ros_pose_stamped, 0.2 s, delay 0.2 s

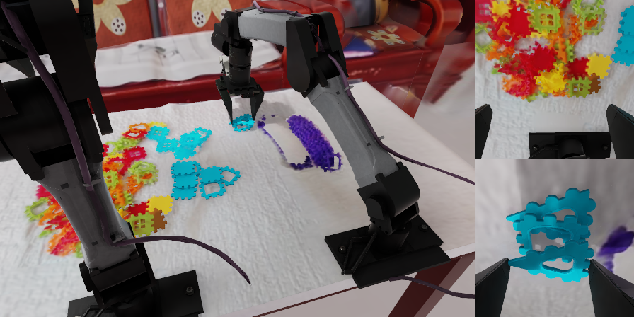R 449 -80 34, 7 2 -100, -1 -100 -2, 61. L 270 274 302, 46 -1 -89, -1 -100 1, 87. Camera -278 136 529, 73 -21 -65, -27 -96 0
right_pose: {position: {x: 0.4489, y: -0.0803, z: 0.0344}, orientation: {x: -0.999, y: 0.003, z: -0.033, w: 0.009}}
right_gripper: {position: 0.0605}
left_pose: {position: {x: 0.2704, y: 0.2738, z: 0.3017}, orientation: {x: 0.971, y: -0.005, z: 0.238, w: 0.006}}
left_gripper: {position: 0.0870}

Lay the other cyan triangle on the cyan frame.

right_pose: {position: {x: 0.4430, y: -0.0820, z: 0.0270}, orientation: {x: -1.000, y: 0.003, z: -0.023, w: 0.007}}
right_gripper: {position: 0.0833}
left_pose: {position: {x: 0.2704, y: 0.2737, z: 0.3019}, orientation: {x: 0.971, y: -0.005, z: 0.238, w: 0.006}}
